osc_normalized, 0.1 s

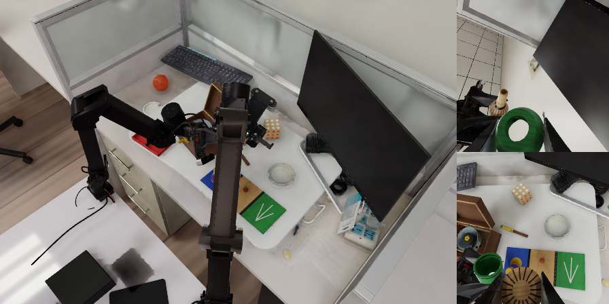R 336 -87 337, 62 21 -76, 10 -98 -18, 33. L 325 -7 242, 30 -93 22, 84 15 -52, 41. Camera -150 -491 1063, 43 43 -79, 71 -70 0

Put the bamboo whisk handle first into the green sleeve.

[0.000, 0.000, 0.000, 0.000, 0.000, 0.000, 0.48, 0.032, -0.100, -0.020, 0.003, -0.153, -0.011, 0.32]
